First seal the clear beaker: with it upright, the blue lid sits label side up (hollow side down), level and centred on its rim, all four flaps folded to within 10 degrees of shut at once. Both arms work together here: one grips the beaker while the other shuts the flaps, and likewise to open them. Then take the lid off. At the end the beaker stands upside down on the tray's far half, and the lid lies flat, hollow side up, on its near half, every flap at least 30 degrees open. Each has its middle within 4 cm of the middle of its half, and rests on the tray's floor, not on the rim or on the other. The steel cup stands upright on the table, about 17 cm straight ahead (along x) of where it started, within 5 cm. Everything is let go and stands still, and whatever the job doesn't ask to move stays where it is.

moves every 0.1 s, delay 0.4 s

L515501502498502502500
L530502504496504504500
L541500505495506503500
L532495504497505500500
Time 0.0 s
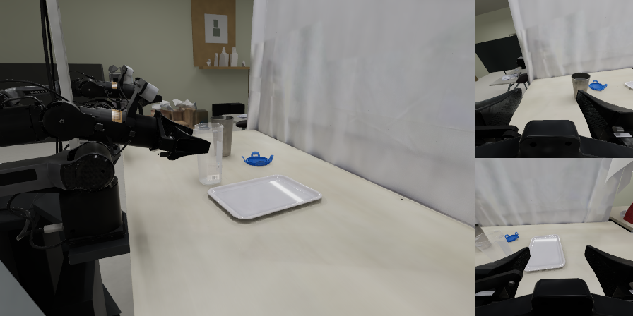C518 R483538390588523541541504409099 L425527531587514548545522413100

L533495503497505499500
L537501502495505500500
L543505502494506501500
L533500502496505499500
L531504500496505499500
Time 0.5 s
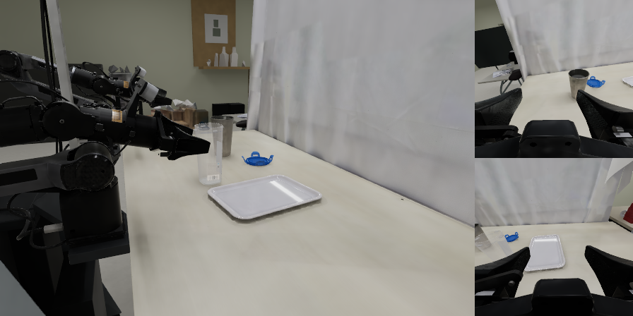C518 R483538390588523541541504409099 L435530532587524543538521410100

L534511497495506500500
L538517495494506500500
L529509496495504498500
L525512492495504498500
L523518487494505499500
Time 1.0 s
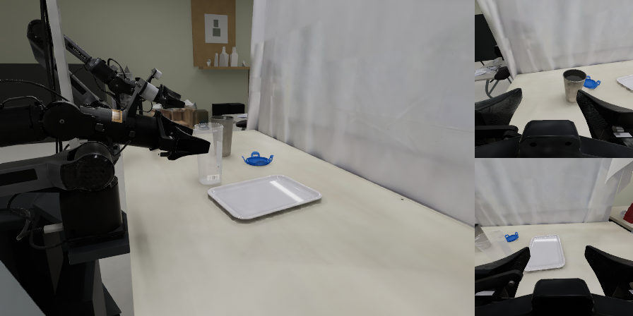C518 R483538390588523541541504409099 L448534533589531534531516406100

L524523484493506499500
L518514488495504498500
L512511488496503497500
L507510488496502497500
L504511488496502498500
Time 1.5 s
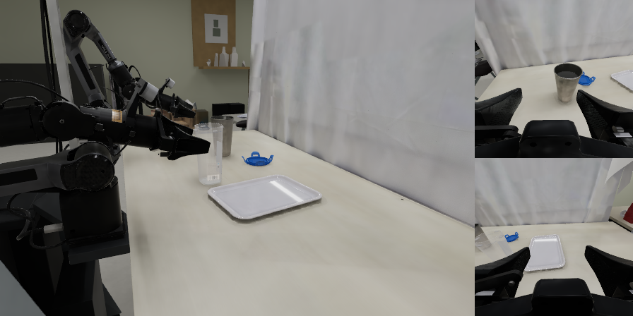C518 R483538390588523541541504409099 L458544530589538525523510403100

L501511489496502499500
L500510491497501499500
L500508492497501499500
L500507493
L500507493
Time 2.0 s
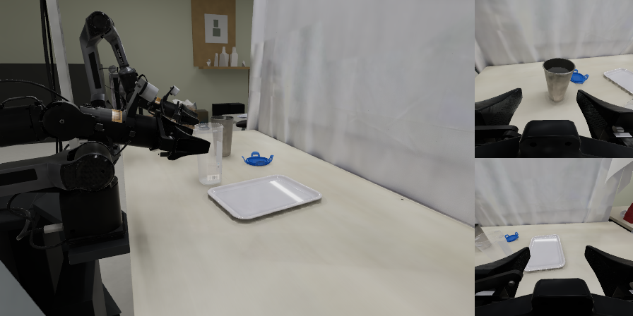C518 R483538390588523541541504409099 L462550525591538518518505402100

L500507493498501499500
L499506495
L499504497
L499502497
L500501497
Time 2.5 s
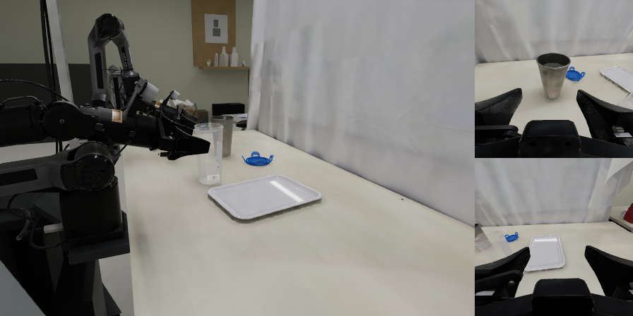C518 R483538390588523541541504409099 L462553522591538516516503401100

L500501497
L499501498
hold
hold
hold
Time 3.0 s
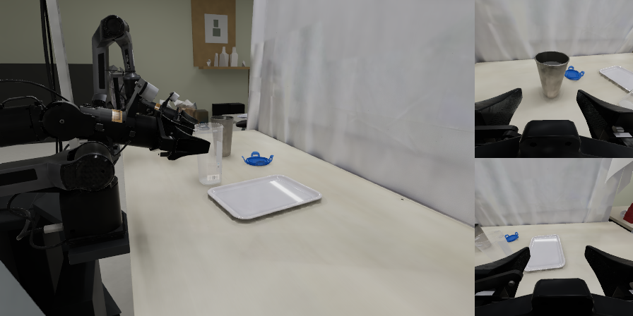C518 R483538390588523541541504409099 L462554521591538515515503401100

hold
L513508501499500501500
L526516502
L524512502
L528510503
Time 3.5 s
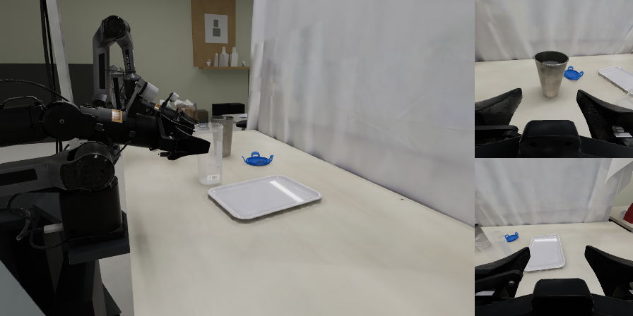C518 R483538390588523541541504409099 L462555520592537515515502401100

L532512504500501499500
L538512504
L538510505
L536509504
L535509504500501500500
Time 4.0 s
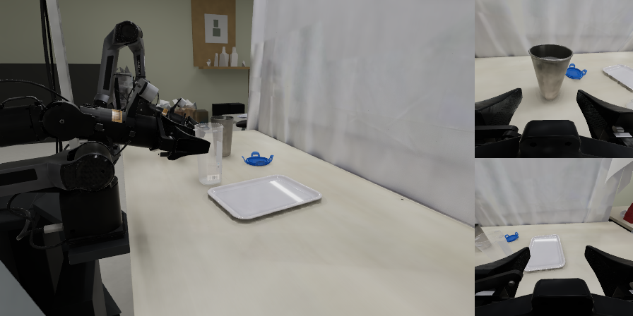C518 R483538390588523541541504409099 L469561521591540514515501401100

L527506502
L519504501
L510502500
L506501499
L504501499501501501495
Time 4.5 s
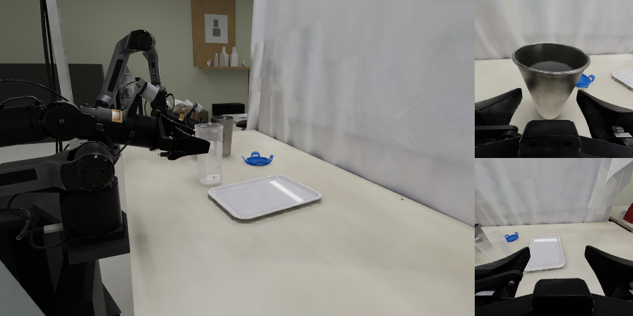C518 R483538390588523541541504409099 L484565524591538515516501401100

L503500499501501500495
L503500499501501500490
L503499499501501500490
L503499499501501500490
L502500499500501500490
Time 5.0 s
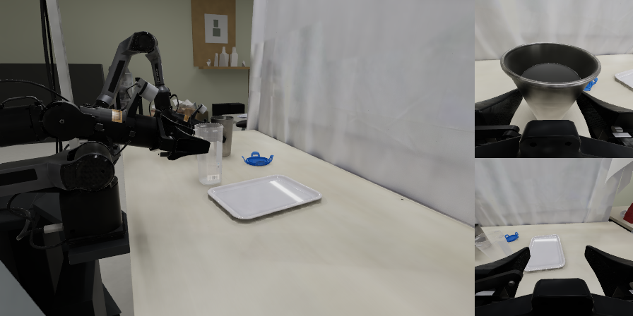C518 R483538390588523541541504409099 L487566524591538515516500401097

L501500499500500500490
L500500499500500500490
L500500500500500501490
L500500500500500501490
L500501500500500501495
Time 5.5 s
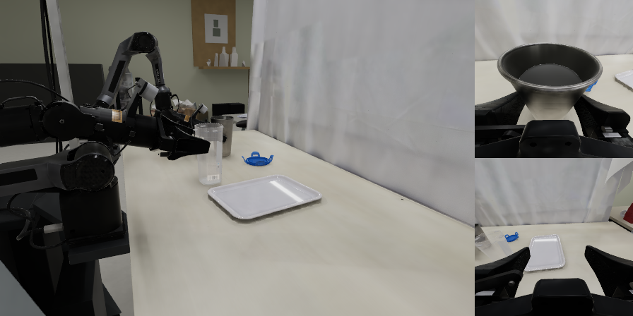C518 R483538390588523541541504409099 L487566524591538514515500401079

L499501500500500500495
L508490504500500500495
L517480507500500500505
L529478513
L537476517500498498500
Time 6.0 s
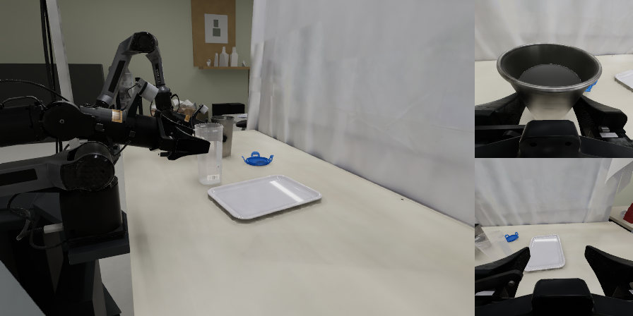C518 R483538390588523541541504409099 L488566524591538514515500401076

L537477518500498497500
L538481519500497497500
L540487520500497497500
L541491520499496497500
L541496520499496498500
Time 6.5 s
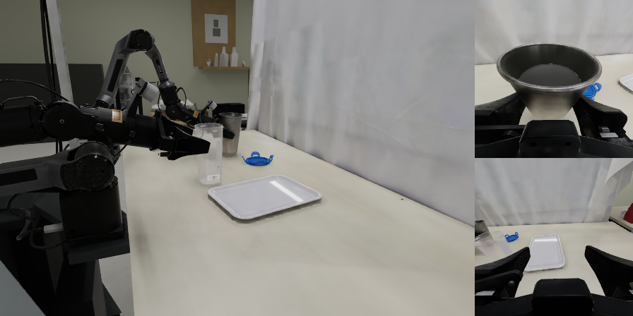C518 R483538390588523541541504409099 L496562526590541514515502401076

L540497520499496498500
L537497520499496497500
L524496516499496497500
L520498514499497497500
L518499514499497497500
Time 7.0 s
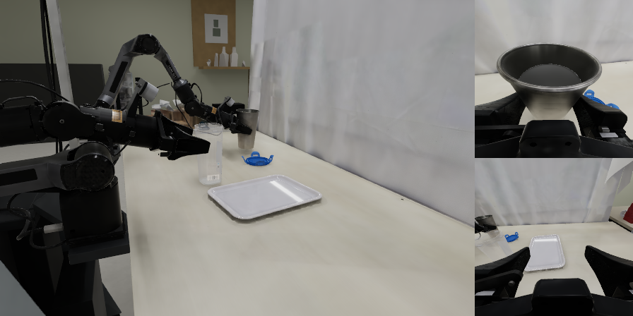C518 R483538390588523541541504409099 L512561532590541516517502401076

L518500514499497497500
L516499513499497496500
L513497511499497496500
L510496510499498496500
L508497509499498496500
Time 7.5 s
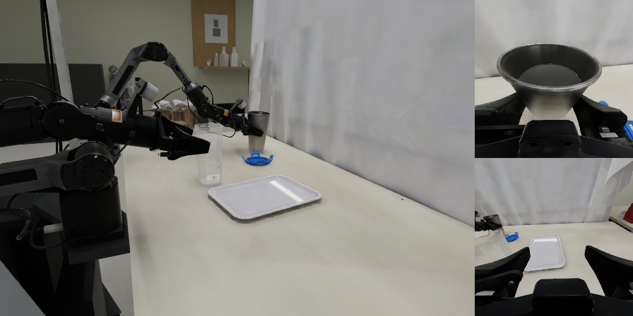C518 R483538390588523541541504409099 L522564536589542518519502402076

L507499509499498497500
L506501508500498497500
L506503507500498497500
L504502507
L502502506
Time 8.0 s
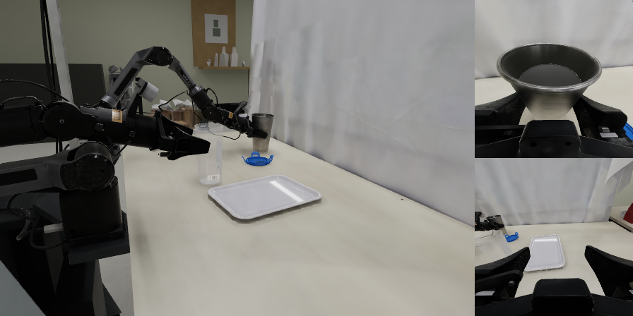C518 R483538390588523541541504409099 L526566538589541519520502402076

L500502505
L499502506
L499502505
L499502505
L499502505
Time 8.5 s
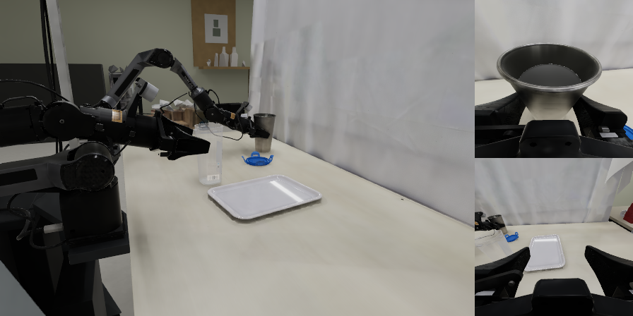C518 R483538390588523541541504409099 L528566539590540519520501402076

L499502504
L499502504
L499502503
L499501502
hold
hold
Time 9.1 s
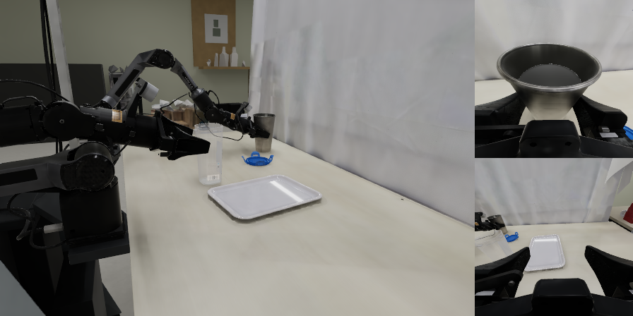C518 R483538390588523541541504409099 L528566539590538520521501402076

hold
L500501500500500501514
L500501500500500501509
hold
L501496498
L502495498
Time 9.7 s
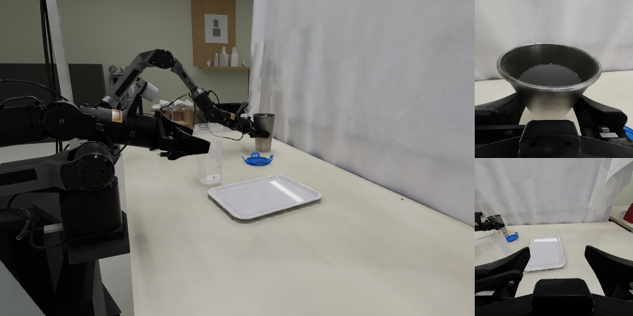C518 R483538390588523541541504409099 L528566540590538520522501402078

L502495498
L502495498500501499514
L502495498500501499514
L501496498500501499508
L501496498
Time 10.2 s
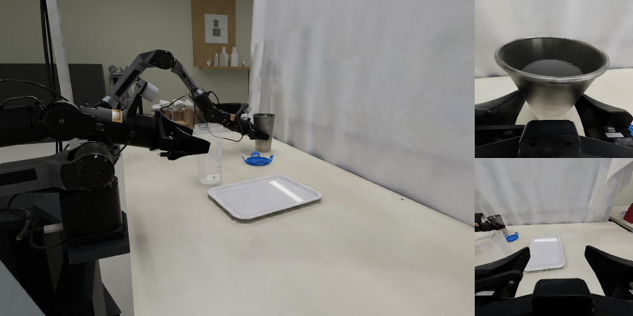C518 R483538390588523541541504409099 L527568541589540521522501402085

L501496499
L501496499
L486495496
L472494493
L472496494
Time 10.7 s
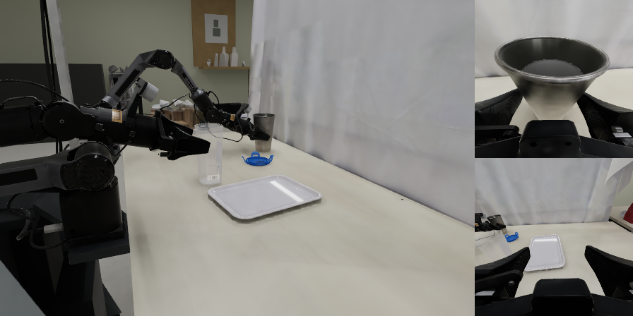C518 R483538390588523541541504409099 L527568540589540521522501402098

L468497493
L464496493
L470496494
L479499495494499504500
L487501495488499510500
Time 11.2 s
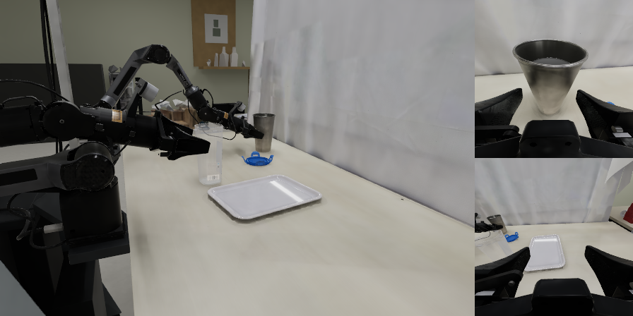C518 R483538390588523541541504409099 L520565538589540520521501402098

L490504492484498516500
L491509491483497519500
L495509489485494520500
L498508486486492521500
L501506480487490521500
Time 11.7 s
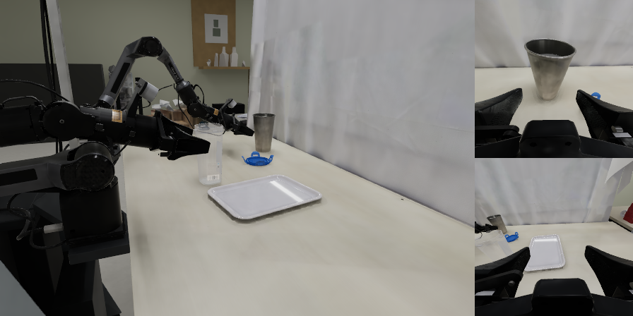C518 R483538390588523541541504409099 L511563535587545517522495403098

L502505475488488521500
L503505469491486521500
L503505466492484520500
L502509463496482519500
L500513460498481519500
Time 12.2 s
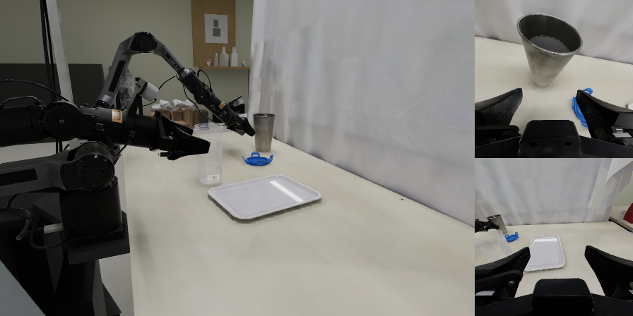C518 R483538390588523541541504409099 L511564530571569513535482408098

L497514471499485514500
L496516472501486512500
L496517473503486510500
L497517475504485509500
L495514481503490507500
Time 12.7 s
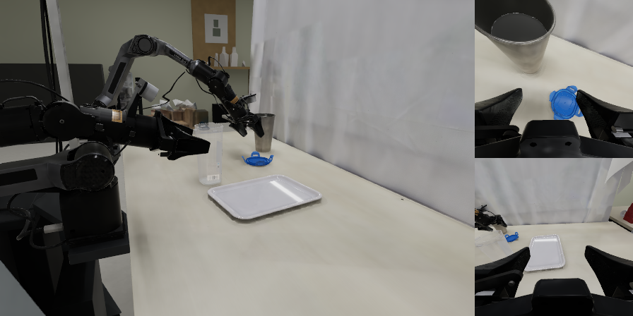C518 R483538390588523541541504409099 L515562515550584520557485419098

L495514485504492505500
L496514488505493504500
L497514491505492503500
L496514490505493503500
L496513492504494503500
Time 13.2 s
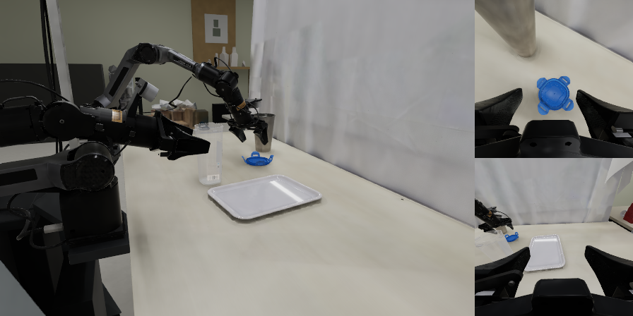C518 R483538390588523541541504409099 L516565504539587529570492429098

L496512493504495503500
L496511495504496503500
L496511494504496503500
L496511495503496503500
L496510497503497503500
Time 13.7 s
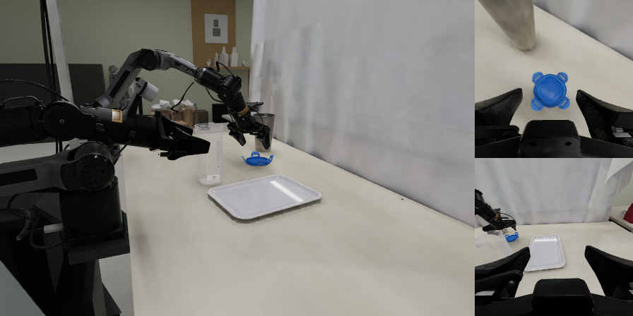C518 R483538390588523541541504409099 L517568499536586536576495435098

L496509500502498503500
L496508502502499503500
L495508502502499503500
L495508502502499503500
L495508502502499503500
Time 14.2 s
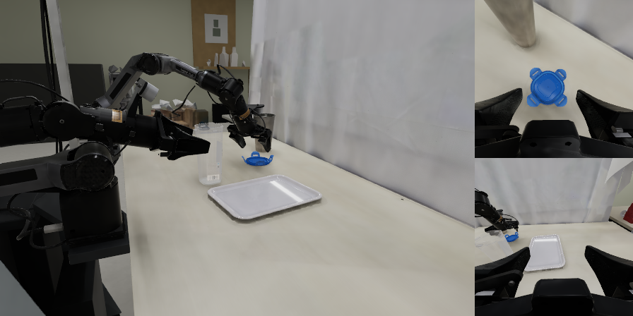C518 R483538390588523541541504409099 L517569496534585539579497438098

L496507502502500503500
L498504501
hold
hold
hold
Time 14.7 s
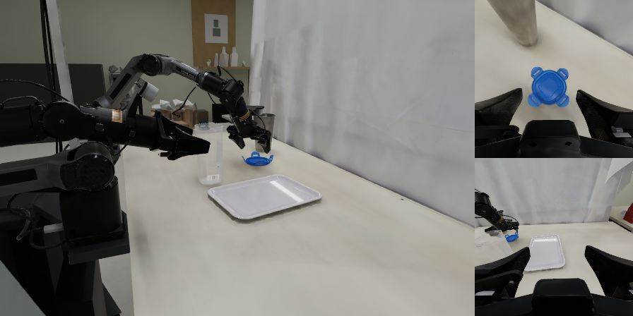C518 R483538390588523541541504409099 L516570497532586541579499439098

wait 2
L503508503
L506516506
L508520508
L508519507
L509514509
L509510508
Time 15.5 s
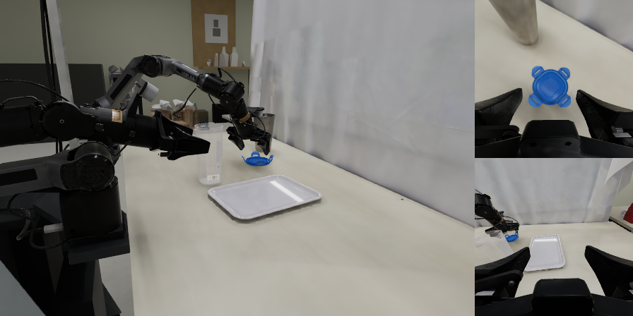C518 R483538390588523541541504409099 L516572497531586541579501439098

L509508507
L508507506
L507507506500500499500
L507507506
L506506505
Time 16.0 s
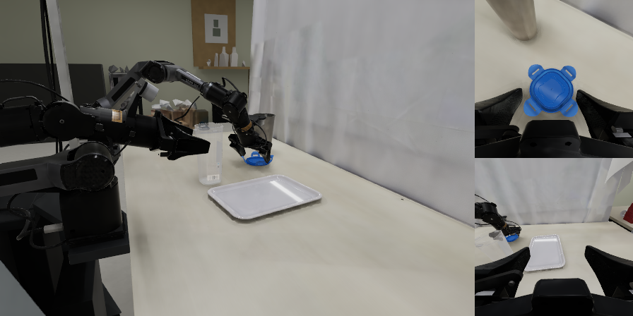C518 R483538390588523541541504409099 L517579499529586542579503439098

L504503505
L504501504
L504500503
L504500503
L503500503499500498495
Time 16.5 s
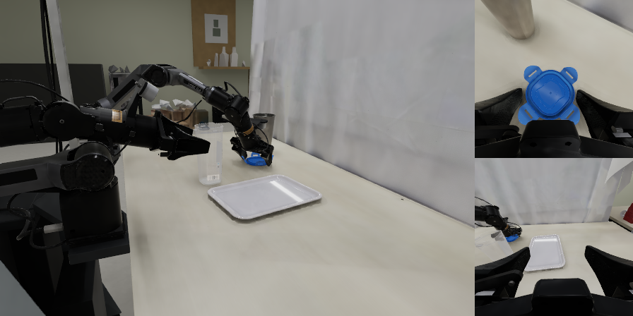C518 R483538390588523541541504409099 L519582500529586543579503439098

L502500503499500499495
L501500502499500499491
L500501501500500500491
L499501500500500500491
L499500499500500500491
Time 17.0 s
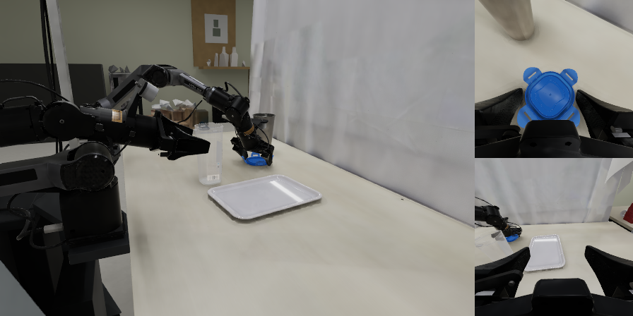C518 R483538390588523541541504409099 L519582501530585542579502439096

L499500499500500500495
L499500499500500500495
L499500499500500500495
L499500499500500500505
hold
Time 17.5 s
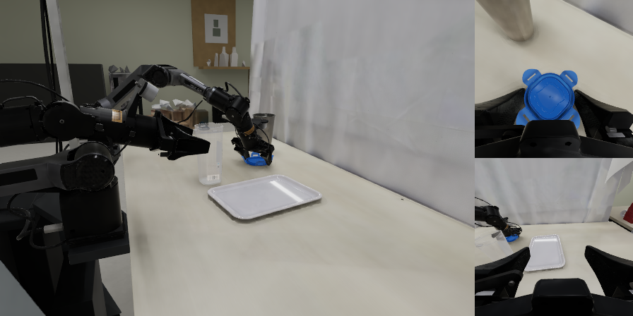C518 R483538390588523541541504409099 L520582501531585542579502439088

hold
L497486497497499500500
L495471495493499499500
L494464493492499499500
L493457489488499498500
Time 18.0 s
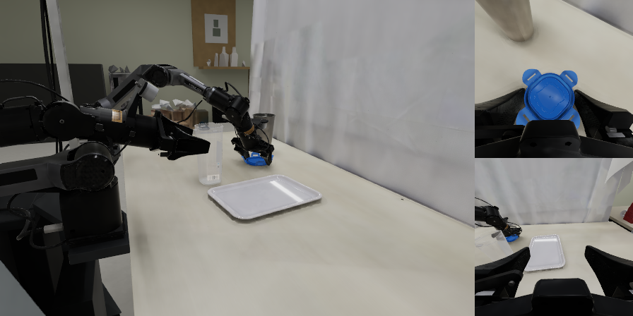C518 R483538390588523541541504409099 L520582502531585542579502439088

L490456487485499498500
L488465489485499499500
R506482509498497507500 L485463486482498498500
R512465518496494513500 L483459484479498497500
R519451529496492516500 L481454480476498496500
